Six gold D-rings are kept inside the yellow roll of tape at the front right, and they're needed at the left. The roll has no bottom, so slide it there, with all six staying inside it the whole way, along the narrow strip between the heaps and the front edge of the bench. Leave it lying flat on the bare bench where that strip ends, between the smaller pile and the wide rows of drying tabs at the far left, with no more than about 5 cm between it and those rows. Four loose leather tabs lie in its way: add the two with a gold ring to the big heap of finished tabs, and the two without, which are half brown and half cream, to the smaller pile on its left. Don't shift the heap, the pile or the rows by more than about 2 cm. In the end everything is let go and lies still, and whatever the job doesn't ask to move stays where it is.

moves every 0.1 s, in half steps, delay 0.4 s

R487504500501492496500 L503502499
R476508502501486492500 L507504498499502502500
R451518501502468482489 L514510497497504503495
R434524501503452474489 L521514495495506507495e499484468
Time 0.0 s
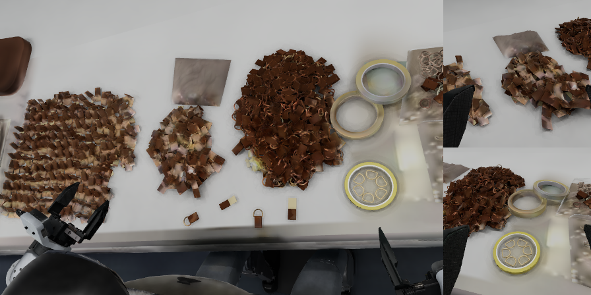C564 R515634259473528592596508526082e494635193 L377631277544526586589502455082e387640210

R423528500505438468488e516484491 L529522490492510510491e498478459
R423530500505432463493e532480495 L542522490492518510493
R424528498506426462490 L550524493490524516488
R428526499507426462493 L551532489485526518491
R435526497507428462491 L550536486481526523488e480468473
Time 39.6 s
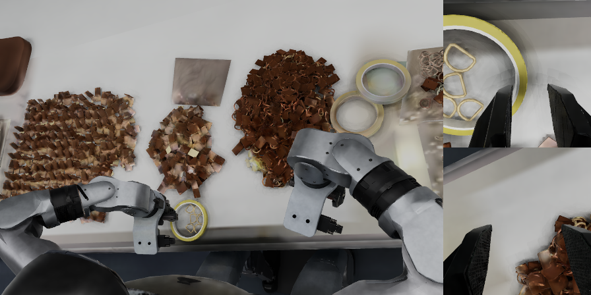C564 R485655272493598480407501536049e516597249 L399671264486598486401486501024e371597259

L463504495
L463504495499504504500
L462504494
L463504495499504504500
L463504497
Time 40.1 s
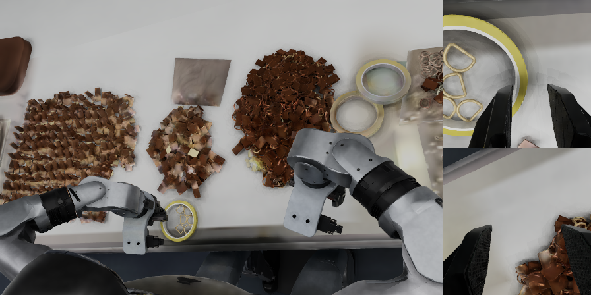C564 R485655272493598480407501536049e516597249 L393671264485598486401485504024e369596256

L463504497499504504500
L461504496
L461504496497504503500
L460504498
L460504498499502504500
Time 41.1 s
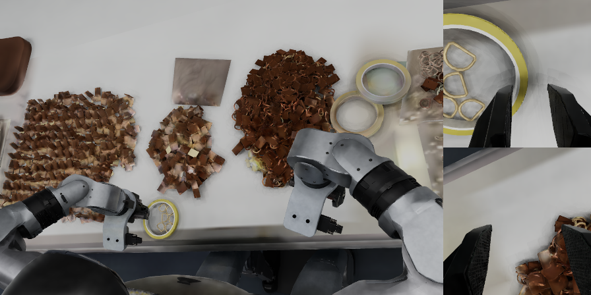C564 R485655272493598480407501536049e516597249 L381672267484598490402485511024e367594251

L460502498499502504500
L460504498
L458504497499502504500
L458502497
L458502497499502504500
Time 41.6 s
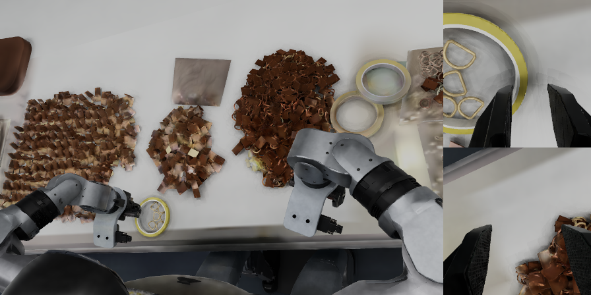C564 R485655272493598480407501536049e516597249 L375672269484598492402485515024e366594250

L458502497498502506500
L458502497498502506500
L457504495498502506500
L464504493
L467502492
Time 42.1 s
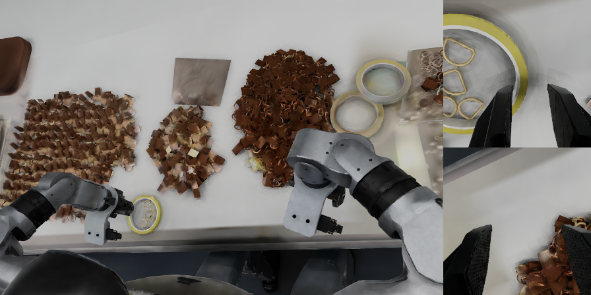C564 R485655272493598480407501536049e516597249 L370672271484599493403486519024e366594249

L483502487
L493502485
L497504484
L497504486
L492504486
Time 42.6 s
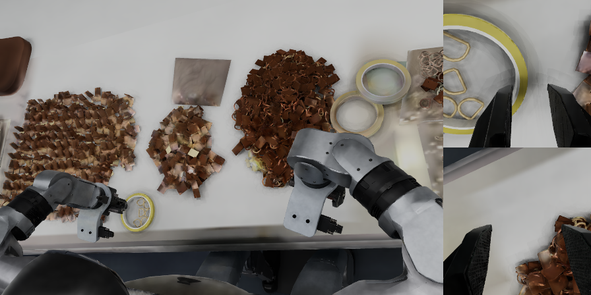C564 R485655272493598480407501536049e516597249 L366672272484599495403485521024e366594249

L492504486
L492504486
L490502486
L491502490
L494502493
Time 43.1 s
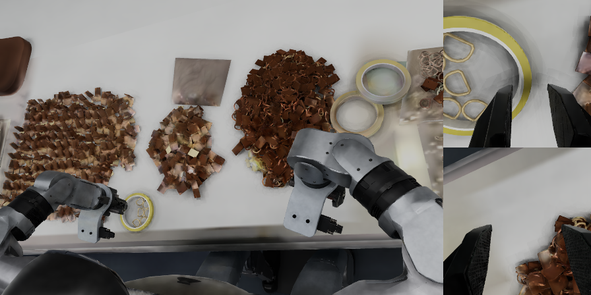C564 R485655272493598480407501536049e516597249 L366672272482598495404484522024e366594249

L496502494
hold
hold
hold
L500494500
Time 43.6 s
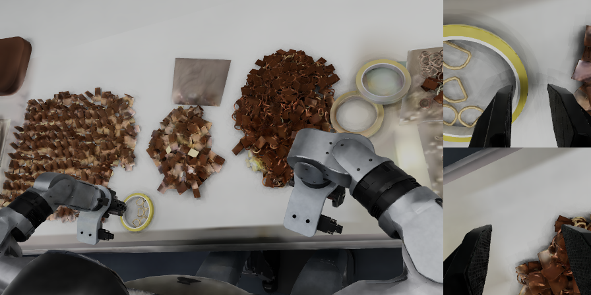C564 R485655272493598480407501536049e516597249 L365672271481598494404483520024e366594248

L500486500
L502468501
L503454503
L512438502501502498510
L520426499499502497510
L527426497499502497518
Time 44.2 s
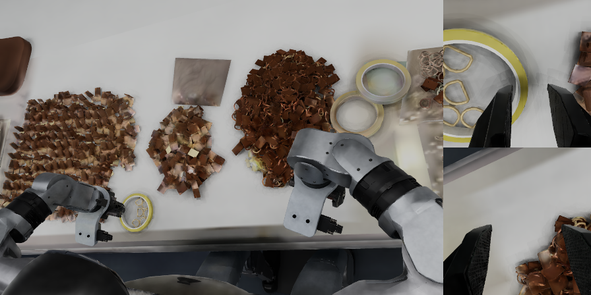C564 R485655272493598480407501536049e516597249 L364671270481598493403483520024e366593247

L529432496498502499513
L525452496498504499510
L520468499499504497505
L510484502
L507490505
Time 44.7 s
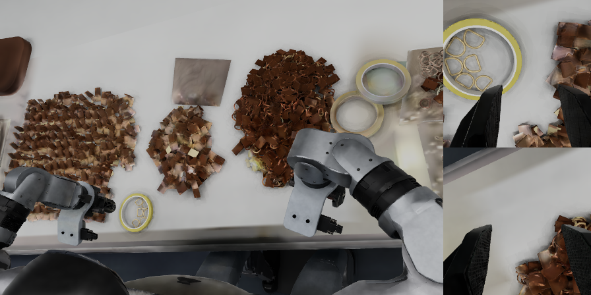C564 R485655272493598480407501536049e516597249 L366656270481598493403483519043e365589243

L504494506
L504496506
L504496506
L504498508
L502498505
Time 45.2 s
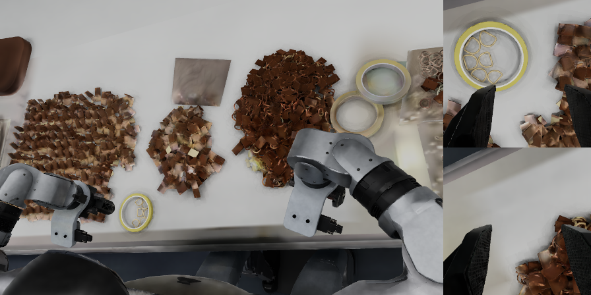C564 R485655272493598480407501536049e516597249 L369651269481598492404483520050e365588242

L500500504
L499500504
hold
hold
hold
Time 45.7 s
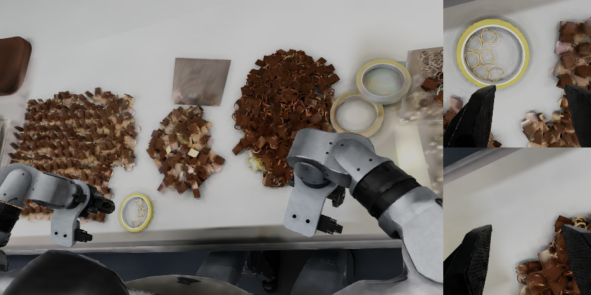C564 R485655272493598480407501536049e516597249 L369651269482598493403484520050e365588242

hold
hold
hold
hold
hold
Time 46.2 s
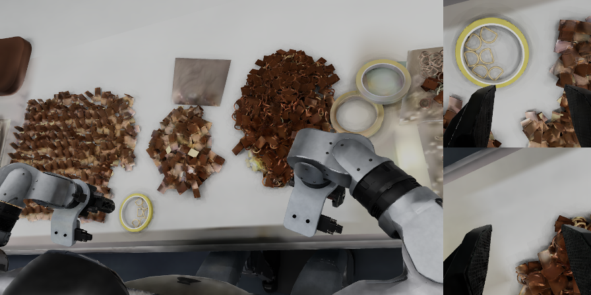C564 R485655272493598480407501536049e516597249 L369651270482598493404484521050e365588242

hold
hold
hold
hold
hold
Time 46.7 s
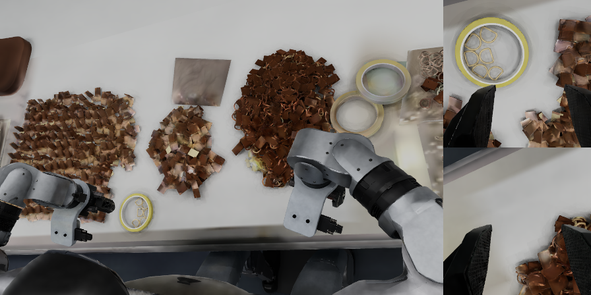C564 R485655272493598480407501536049e516597249 L369651270482598493404484521050e365588243

hold
hold
hold
hold
hold
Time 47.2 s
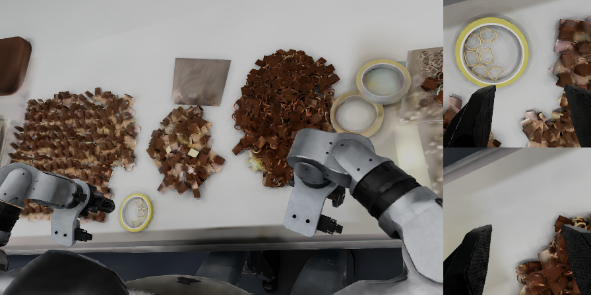C564 R485655272493598480407501536049e516597249 L369651270482598493404484521050e365588243

done
